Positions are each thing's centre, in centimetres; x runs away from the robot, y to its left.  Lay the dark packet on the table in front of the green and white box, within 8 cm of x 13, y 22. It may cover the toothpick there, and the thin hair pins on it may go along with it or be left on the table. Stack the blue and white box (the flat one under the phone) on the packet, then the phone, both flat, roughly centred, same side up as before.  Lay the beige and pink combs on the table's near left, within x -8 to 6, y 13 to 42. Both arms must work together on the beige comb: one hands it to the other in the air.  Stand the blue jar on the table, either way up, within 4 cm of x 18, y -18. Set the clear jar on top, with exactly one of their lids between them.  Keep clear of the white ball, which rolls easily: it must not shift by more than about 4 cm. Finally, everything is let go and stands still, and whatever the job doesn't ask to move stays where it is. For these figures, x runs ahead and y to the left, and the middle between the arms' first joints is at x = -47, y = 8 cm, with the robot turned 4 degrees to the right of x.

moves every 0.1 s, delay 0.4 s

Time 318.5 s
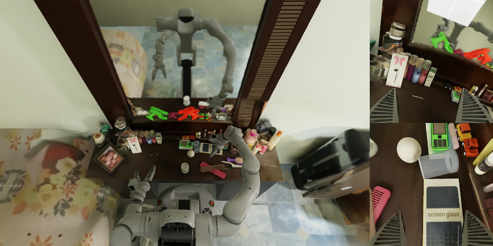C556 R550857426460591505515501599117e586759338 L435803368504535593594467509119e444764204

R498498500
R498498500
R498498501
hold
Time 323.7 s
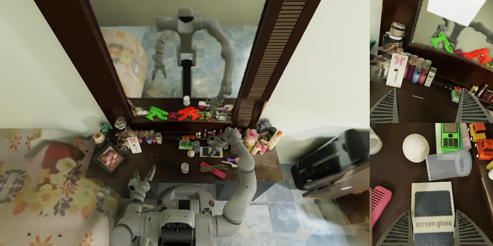C556 R546862424458591502508502600084e582760340 L435803368504535593594467509119e444764204

R504496497500501498490
R506493491500501497490
R512485489500502495490
R515481488500503494490e529475491
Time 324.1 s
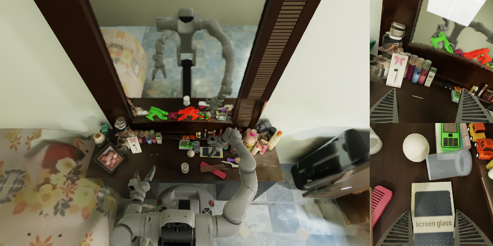C556 R546862424458591502508501600083e585759339 L435803368504535593594467509119e444764204

R511473492501502497490
R506464497
R492467499501502499490
R479472498
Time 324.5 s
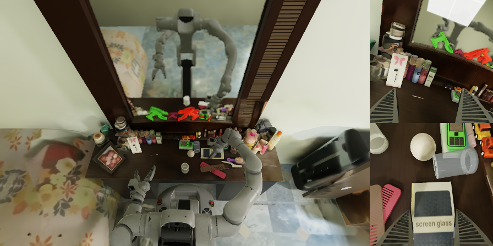C556 R548859419463593502509502600083e591755337 L435803368504535593594467509119e444764204

R459478501500502500490
R445482504
R437484503501502500490
R435485503
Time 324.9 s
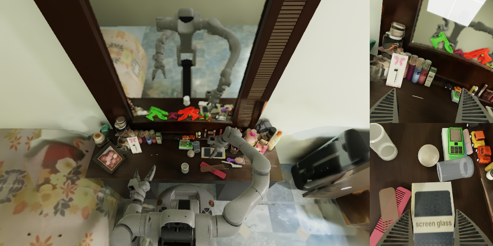C556 R547847416465594503511501599083e597747335 L435803368504535593594467509119e444764204

R435487502501502500490e463508519
R435489502500503500490e459511518
R437506495499503500490
R436511497500503501490
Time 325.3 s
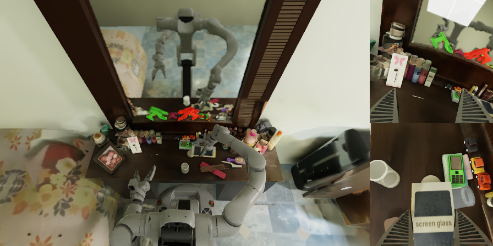C556 R528841416465593504514501599083e592745340 L435803368504535593594467509119e444764204

R435516496500503502490
R435519497500503503490
R435522495499504503490
R435522495499504502490
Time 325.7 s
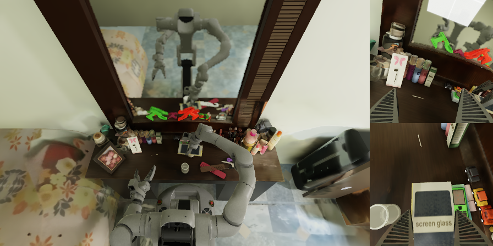C556 R502837418465593506518500598083e577748347 L435803368504535593594467509119e444764204

R440523494499503502490
R444523494500502502490e441517483
R461523496e454515483
R473527488498500502490
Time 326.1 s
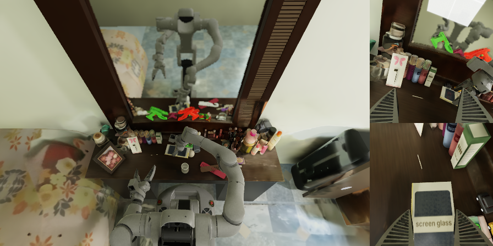C556 R477844419462592509523500597083e557755349 L435803368504535593594467509119e444764204

R488517495
R496509496
R500504499
R501503500
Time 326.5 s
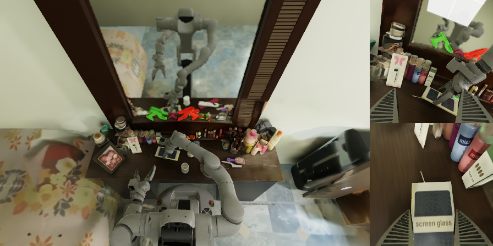C556 R457853418460591511526500596083e534760345 L435803368504535593594467509119e444764204

R501502500
hold
R501502499
R501502500
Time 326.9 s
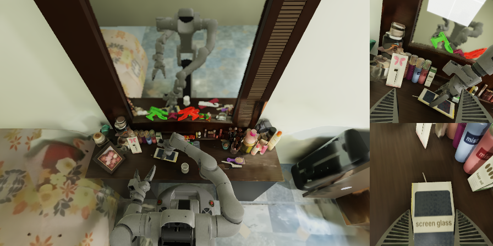C556 R453857417459591510527502596083e530762342 L435803368504535593594467509119e444764204

hold
hold
hold
hold
R500501500
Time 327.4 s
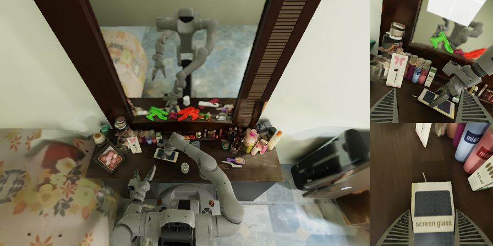C556 R453857417459591510527502596083e530762342 L435803368504535593594467509119e444764204

R500502500500501499490
R499506499
R498510499500502499490
R498508501
R498504501
R499501500e502502500
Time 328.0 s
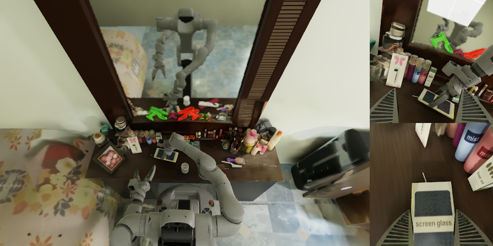C556 R453858417459591510527502596083e528762342 L435803368504535593594467509119e444764204

Re504502501
R499499502501500501522
R500498503501500501522
R501497501500501500514
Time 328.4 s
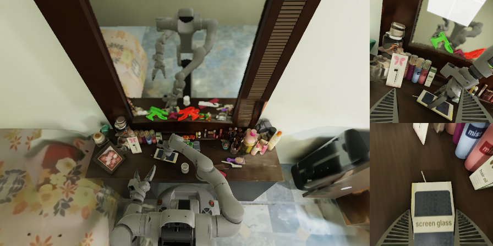C556 R453861417460591510528501596083e525762340 L435803368504535593594467509119e444764204

R500496499
R509487504501499500500
R520479510501497499500
R542477523503495497476
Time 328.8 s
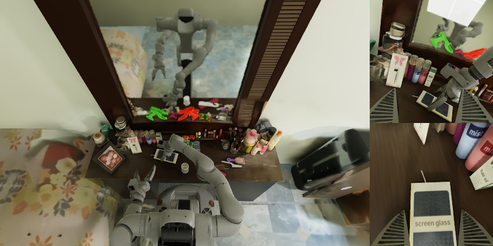C556 R453861417460591511528501596102e527763341 L435803368504535593594467509119e444764204

R555479530505492496476
R564483536507492497491
R565486536507493497500
R560492531507495498500e540500502
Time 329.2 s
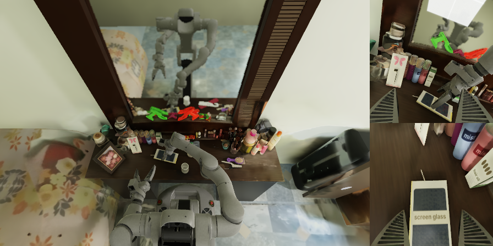C556 R458855418461591510525500597096e534761344 L435803368504535593594467509119e444764204

R551494527506495499500e534503498
R531502510502497499500
R514503504
R504502500
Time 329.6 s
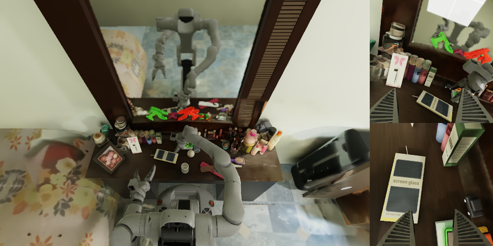C556 R479850429464592513515492599078e550757349 L435803368504535593594467509119e444764204

R502501499
R501501498
R501501499
R501501499
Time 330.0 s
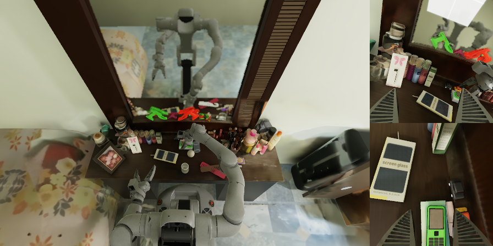C556 R493848436464592516511487598078e558758348 L435803368504535593594467509119e444764204

hold
hold
hold
hold
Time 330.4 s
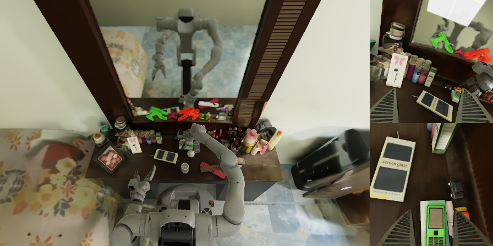C556 R493848436464592516511487598078e558758348 L435803368504535593594467509119e444764204

hold
R501501501
R501503501501500499500
R504513503502501497500
R506523505503501495500
R504527503502501496500
R501525501
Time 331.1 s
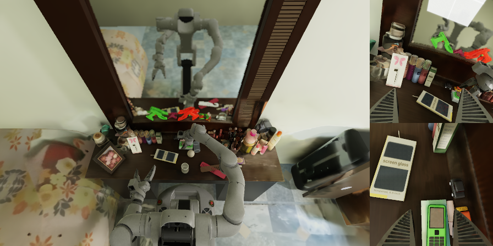C556 R493849436465592516511487599078e558758348 L435803368504535593594467509119e444764204

R500517499
R499509498
R499505499
R499504499
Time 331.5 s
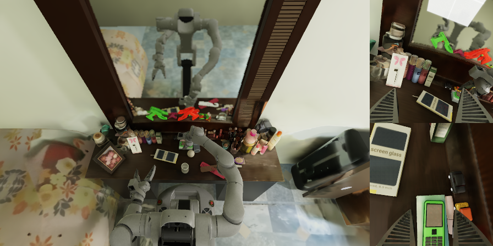C556 R495856438470593520511483598078e555760347 L435803368504535593594467509119e444764204

R499503500500500499472
R500503500500500499472
R499502500500500500489
R499502499500500500490
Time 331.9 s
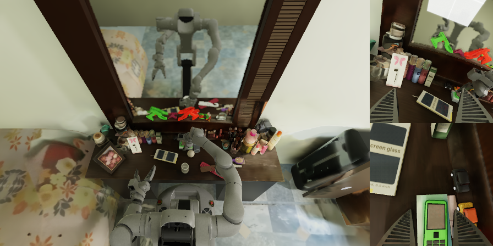C556 R495859438470593520511483598078e553762346 L435803368504535593594467509119e444764204

R499501499500500500490
R499500499500500500490
R498492499
R496483499
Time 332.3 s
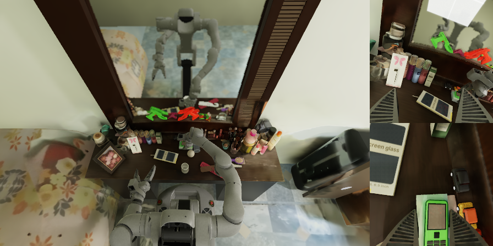C556 R495860439470593520511482598061e552762346 L435803368504535593594467509119e444764204

R487476498
R480474495499502501490
R463481487499503502490
R450488480500504502490
